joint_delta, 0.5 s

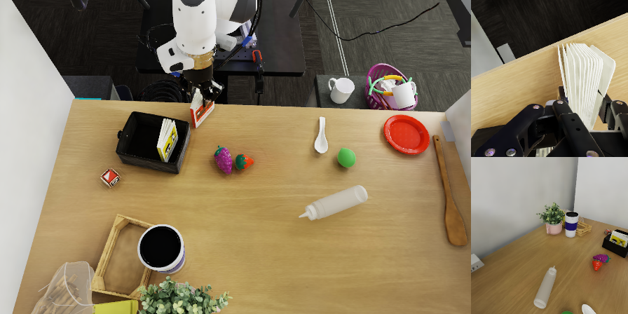R joints 9 -2 -17 -156 -2 155 17, 404 -57 82, 1 -1 -100, 41 91 -1, 34. Camera 949 -1 828, -44 5 -90, 1 100 5

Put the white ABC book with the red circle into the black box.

R494389497559473307501466
